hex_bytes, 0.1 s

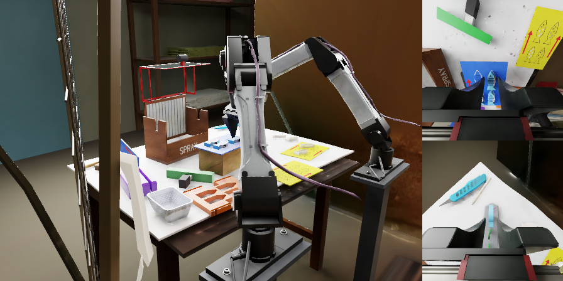R 147 355 1391, 6 59 81, 100 -1 -7, 28. L 86 319 1051, 22 94 27, 75 1 -66, 33. Camera 427, 0 31 95, 100 1 0

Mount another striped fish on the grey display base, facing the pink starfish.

8097FF7FD803806804ACB800800800800800800A22
